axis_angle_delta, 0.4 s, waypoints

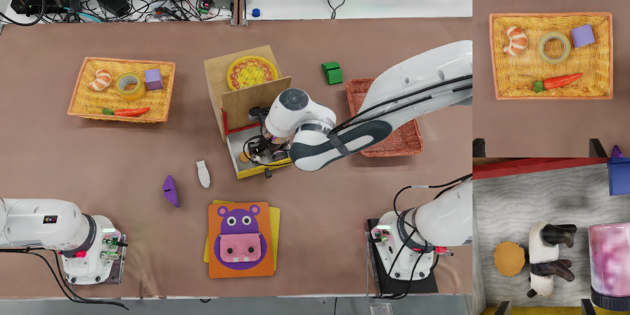R 271 -71 94, -2 13 -99, 23 -96 -14, 59. L 513 497 522, 2 1 -100, -11 -99 -1, 84. Camera -98 23 1034, 35 0 -94, -1 -100 -1

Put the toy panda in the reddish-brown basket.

right position: -0.3 0.9 -4.7; rotation: 0.08 0.43 0.90 1.2; gripper: 6.0
